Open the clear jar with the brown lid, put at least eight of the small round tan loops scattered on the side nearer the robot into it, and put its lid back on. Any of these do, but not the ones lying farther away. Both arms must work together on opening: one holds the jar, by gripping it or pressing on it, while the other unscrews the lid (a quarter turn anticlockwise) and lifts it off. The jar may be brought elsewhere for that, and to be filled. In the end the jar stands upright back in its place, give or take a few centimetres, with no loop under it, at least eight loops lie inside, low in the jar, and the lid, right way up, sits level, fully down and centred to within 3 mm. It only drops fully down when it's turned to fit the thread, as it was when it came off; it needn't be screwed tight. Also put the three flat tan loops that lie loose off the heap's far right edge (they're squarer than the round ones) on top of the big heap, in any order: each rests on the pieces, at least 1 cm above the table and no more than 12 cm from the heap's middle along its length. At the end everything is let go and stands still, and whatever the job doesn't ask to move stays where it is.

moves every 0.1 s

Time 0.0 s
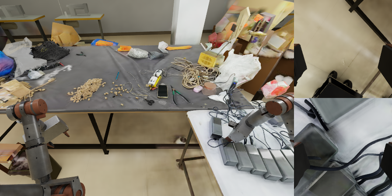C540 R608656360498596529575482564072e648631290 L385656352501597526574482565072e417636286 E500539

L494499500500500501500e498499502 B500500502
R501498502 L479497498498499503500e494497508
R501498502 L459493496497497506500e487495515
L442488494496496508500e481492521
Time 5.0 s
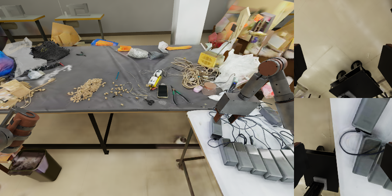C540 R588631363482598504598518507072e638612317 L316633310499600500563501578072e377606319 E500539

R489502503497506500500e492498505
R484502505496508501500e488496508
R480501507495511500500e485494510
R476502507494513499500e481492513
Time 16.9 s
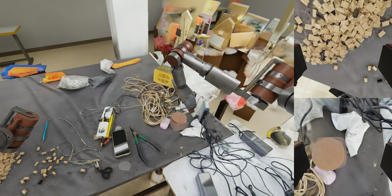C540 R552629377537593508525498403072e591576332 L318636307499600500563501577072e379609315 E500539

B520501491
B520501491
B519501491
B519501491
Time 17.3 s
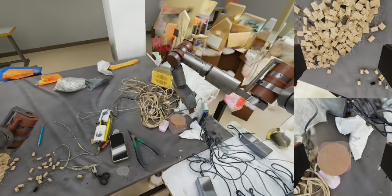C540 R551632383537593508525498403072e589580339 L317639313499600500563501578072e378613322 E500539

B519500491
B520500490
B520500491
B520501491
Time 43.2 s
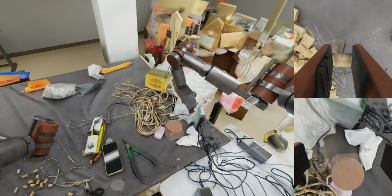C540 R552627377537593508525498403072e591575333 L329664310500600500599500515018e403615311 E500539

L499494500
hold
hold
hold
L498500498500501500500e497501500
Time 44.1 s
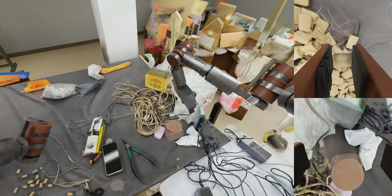C540 R552627377537593508525498403072e591575333 L323662302501600500600499496018e394617310 E500539

L478499472500515501500e473508493
L480498474500513501500e476507493
L484498479500511500500e480505494
L490498487500507500500e487502496
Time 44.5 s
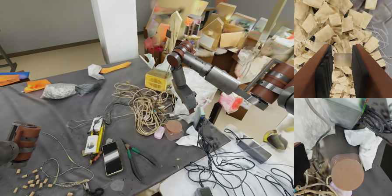C540 R552627377537593508525498403072e591575333 L315662291500600500597500477018e385620307 E500539

L496499495e496501499
hold
hold
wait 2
L500502500
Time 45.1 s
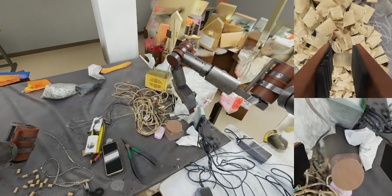C540 R552627377537593508525498403072e591575333 L315662291500600500597500476018e384620307 E500539

L500504500
L500505500
L500505500
L501504499
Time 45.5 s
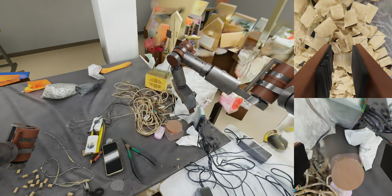C540 R552627377537593508525498403072e591575333 L314663291500600500597500476018e384620307 E500539

L501504500
L500503500
L500501500500500500514
L500500500500500500508
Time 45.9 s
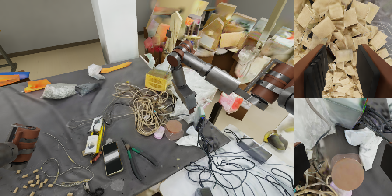C540 R552627377537593508525498403072e591575333 L315664291500600500597500476027e384621306 E500539

hold
hold
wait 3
L500494500
L500488500
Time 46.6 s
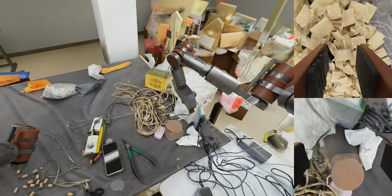C540 R552627377537593508525498403072e591575333 L315663291500600500597500476026e384621307 E500539

L499491500
L499497500
hold
hold
hold
L500499500
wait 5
L509503508500507500500e512499502
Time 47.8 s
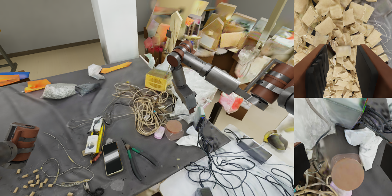C540 R552627377537593508525498403072e591575333 L315662291500600500596500474026e386620307 E500539

L528509527500522500500e537497506
L543511541500532500500e555493506
L537508534500526500500e545493504
L517503515501511499500e519496501
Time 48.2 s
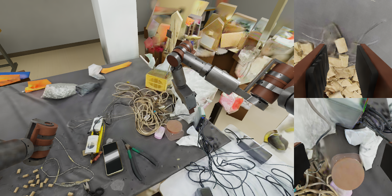C540 R553627377537593508525498403072e591575333 L328665304500600500581500441026e401618310 E500539

L504500503
hold
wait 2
L499505500e502502498
L499512501e503504496
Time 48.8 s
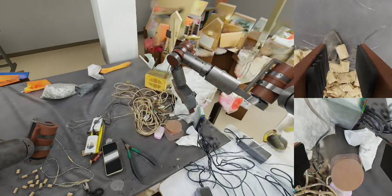C540 R552627377537593508525498403072e591575333 L328666305500600501580501440026e402618310 E500539

L499513501e503504496
L500507500e502502498
L500501499
hold
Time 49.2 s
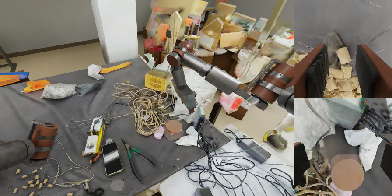C540 R552627377537593508525498403072e591575333 L328669305500600501580501440026e402619309 E500539

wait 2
L501502500
L501503500
L500503500
L500503500
hold
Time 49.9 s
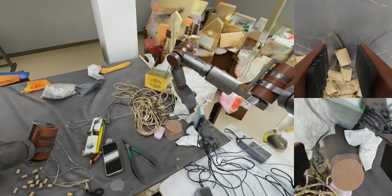C540 R552627377537593508525498403072e591575333 L328670305500600501580501440026e402619308 E500539

L500502499
L500502499
L500502500
L500502500
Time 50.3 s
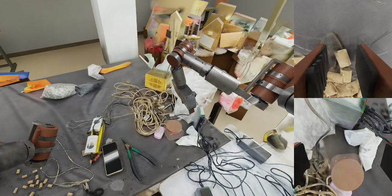C540 R552627377537593508525498403072e591575333 L328671305500600501580501440026e402619308 E500539

L501502500
L501502500
L500502500
L500502500
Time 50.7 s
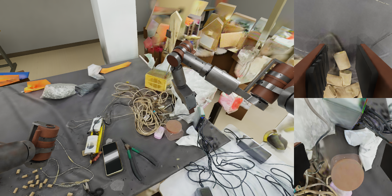C540 R552627377537593508525498403072e591575333 L328672305500600501580501440026e403620308 E500539

L500502500
L500502500500500500495
L500501500500500500495
L500500500500499500493
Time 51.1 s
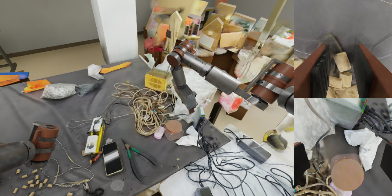C540 R552627377537593508525498403072e591575333 L328672305500600501580501441020e403620308 E500539

L500500500500499500493
L500500500500500500493
L500500500500500500493
L500500500500500500494
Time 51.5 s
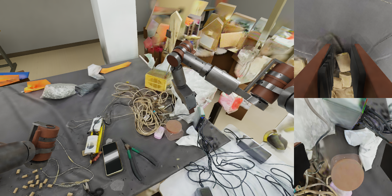C540 R552627377537593508525498403072e591575333 L328672305500600501581501441015e403620308 E500539

L500500500500500500495
L500500500500500500495
L500500500500500500507
hold
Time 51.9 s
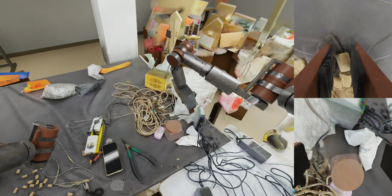C540 R552627377537593508525498403072e591575333 L328672305500600501581501441015e403620308 E500539

hold
hold
L500494500
L500488500
L499486500
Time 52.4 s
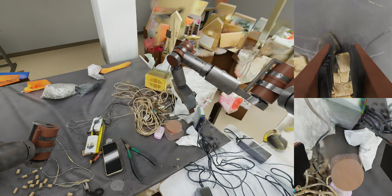C540 R552627377537593508525498403072e591575333 L329670305500600500581500441015e402619308 E500539

L499486500
L500486500
L500486501
L499487501
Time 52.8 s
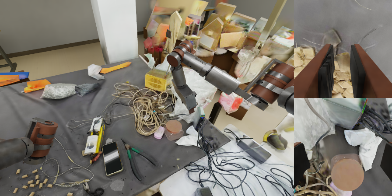C540 R552627377537593508525498403072e591575333 L329664305500600500581500441015e401617310 E500539

L499493500
hold
hold
hold
L487501490499493500500e486504498
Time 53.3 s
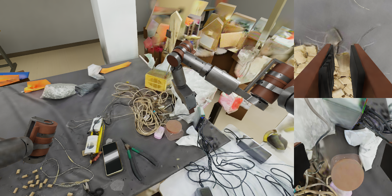C540 R552627377537593508525498403072e591575333 L327662304500600500582500443015e398617310 E500539

L459502467499478500500e453511492
L439499450500469501500e430512486
L450496458500476501500e442507487
L478496480500490501500e474502493
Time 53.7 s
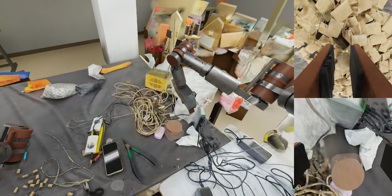C540 R552627378537593508525498403072e591575333 L309661287499600500596501473014e378620306 E500539

L495499496500498500507
hold
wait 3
L500502500
L500504500
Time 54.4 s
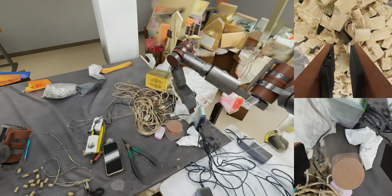C540 R552627377537593508525498403072e591575333 L308662287500600500597500474014e377620305 E500539

L500505500
L500505500
L500504500
L500504500
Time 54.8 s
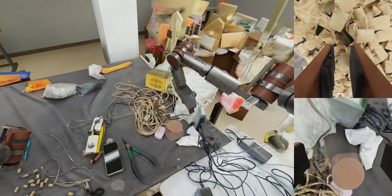C540 R552627377537593508525498403072e591575333 L308664287500600500597500474014e377621305 E500539

L500503500
L501501500500500500514
L500500500500500500512
hold
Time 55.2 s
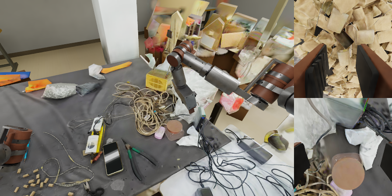C540 R552627377537593508525498403072e591575333 L308664287500600500597500474026e378621305 E500539

hold
hold
hold
L500494500500500500540
L500488500500500500540
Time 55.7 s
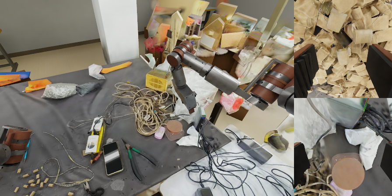C540 R552627377537593508525498403072e591575333 L309663287500600500597500474057e377621305 E500539

L499491500500500501524
L499497500500500501506
hold
hold
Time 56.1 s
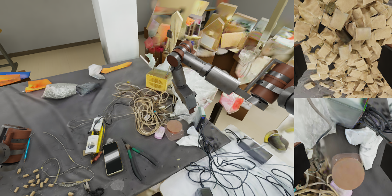C540 R552627377537593508525498403072e592576333 L308661287499600500597501475071e377620305 E500539

hold
R499509498500501504500e508508500
R495528494499506513500e522525498
R494545488498512520500e535540494
R497549483497515522500e544546489
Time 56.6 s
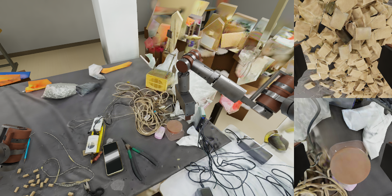C540 R549640374516599504513502401072e601585332 L308661287499600500597501474071e377620305 E500539

R500540483497515520500e541541487
R502525488497511513500e528527489
R503511494498504504500e511511495
R501502499
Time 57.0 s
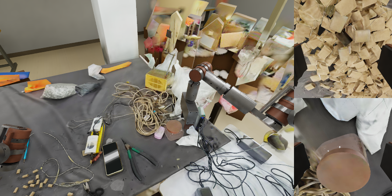C540 R550649370500600499500499400072e611596329 L308661287499600500597501474071e377620305 E500539

hold
hold
hold
L501500502e500500500
L502499508e503500501
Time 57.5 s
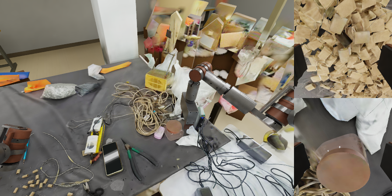C540 R550649370500600499500499400072e611596329 L308661288499600500597501474071e377620305 E500539

L504498517e506500502
L507497525e509500502
L511496532501500500500e512500502
L514494539e515500503
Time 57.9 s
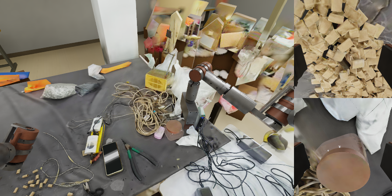C540 R550649370500600499500499400072e611596329 L312660300499600501597501475071e382620306 E500539

L519493546501501500500e517499504
L525492551e520499504
L532491554502501499500e522498504
L539490557e524497504
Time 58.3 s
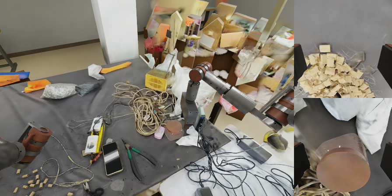C540 R550649370500600499500499400072e611596329 L323656323500600503597501475071e390620308 E500539

L545488557501502500500e526496504
L553486557502502499500e528495504
L559484555e528494503
L564482551502502499500e529494503
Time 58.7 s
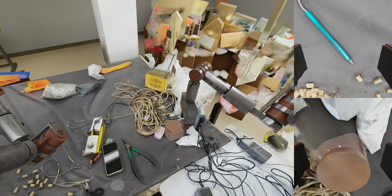C540 R550649370500600499500499400072e611596329 L346650348501600506597500474071e402617310 E500539

L569480547502503499500e529493502
L572479542502502499500e529492502
L573477536e529491501
L574477529502502500500e529490500
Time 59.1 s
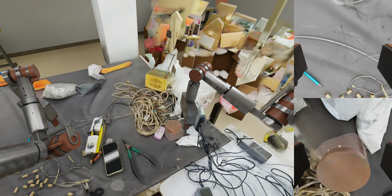C540 R550649370500600499500499400072e611596329 L377641366503600508596500473071e414614311 E500539

L573477524503502500500e528490499
L570477517e526490499
L565477511502501500500e524489499
L559478508e522490498
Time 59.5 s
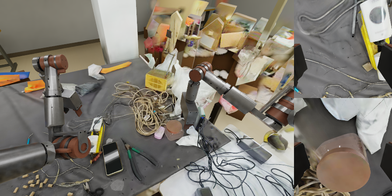C540 R550649370500600499500499400072e611596329 L407631373503599511596500472071e425609311 E500539

L552481504502501500500e519491498
L543484501e516493497
L534487500501501500500e513493498
L525490500e509495498
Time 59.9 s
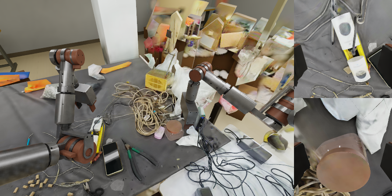C540 R550649370500600499500499400072e611596329 L424625374503599513596501471071e431606311 E500539

L514494499e505498499
L504498500e502500499
hold
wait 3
L500501501502499501500e501503498
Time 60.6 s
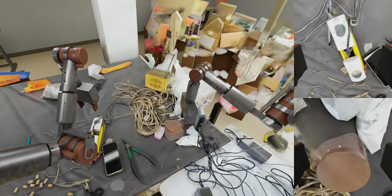C540 R550649370500600499500499400072e611596329 L426623374503599514596501471071e432606310 E500539

L500504506504497503500e500506496
L501508511505495506500e498510495
L503510516509493509500e496514493
L506513520512492510500e496519489
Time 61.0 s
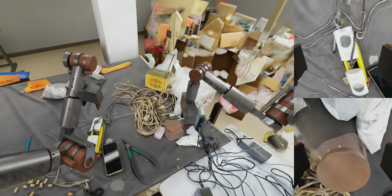C540 R550649370500600499500499400072e611596329 L427626380492597525597513481071e432610308 E500539

L511514522515493510500e496521487
L518514522518494510500e495524484
L528515521521496509500e495526481
L540515517522500507500e495527478
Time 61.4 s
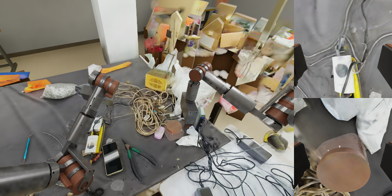C540 R550649370500600499500499400072e611596329 L437632391476583550595530496071e430620301 E500539

L553516509522503504500e495527476
L566517501523507499500e495527473
L576518489521511496500e495526471
L584520476519513493500e496524471
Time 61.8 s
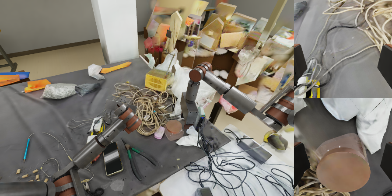C540 R550649370500600499500499400072e611596329 L467639391485562577596528496071e428631290 E500539

L589520464516516490500e496522470
L590519451512518488500e497520470
L584518442509518487500e497517471
L577516437506518487500e497515473
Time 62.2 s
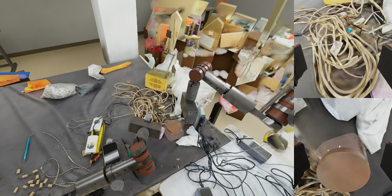C540 R550649370500600499500499400072e611596329 L501645374513548587596514478071e427638279 E500539

L566513437503516488500e498512476
L552509444502514490500e498509480
L537506457501510493500e498506485
L521504473500506496500e500503491
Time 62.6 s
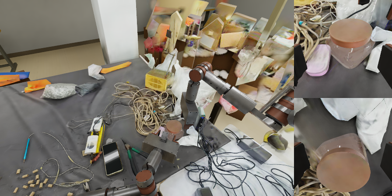C540 R550649370500600499500499400072e611596329 L525650351538541583591501458071e426642270 E500539

L508500489500503498500e500501496
L502499496
L502498498
L502498499
L502499498
L501498498
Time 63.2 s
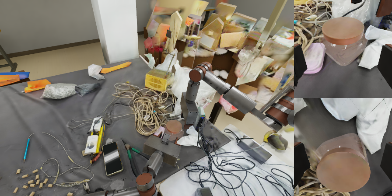C540 R550649370500600499500499400072e611596329 L526651349539541582590500457071e426643269 E500539

hold
hold
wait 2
L501502502501499499500e501499501
L504508509503498498500e501498504
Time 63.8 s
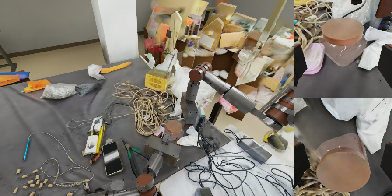C540 R550649370500600499500499400072e611596329 L527651349539539583591499458071e426643270 E500539

L507515515506498498500e501497507
L508521517507499497500e500497509
L508524516507501497500e499497509
L506523512505502499500e500497508
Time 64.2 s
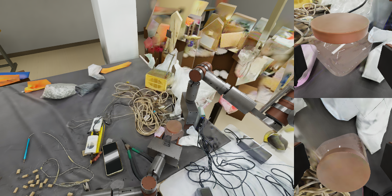C540 R550649370500600499500499400072e611596329 L531661356541529587591499458071e426641273 E500539

L503516507e500498506
L501506503e500499502
hold
hold
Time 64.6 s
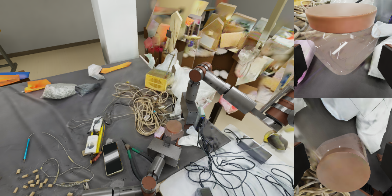C540 R550649370500600499500499400072e611596328 L531664357541528587590500457071e426641274 E500539

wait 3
R499510501e500505498
R498530501e499513494
R498534499e499515493
R499518498e499508496
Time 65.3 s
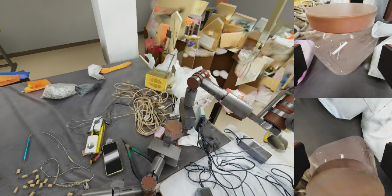C540 R549659370500600499500499400072e611600327 L531664357541528587590500457071e426641274 E500539

R500504499
hold
hold
hold
R499500500 L501500502
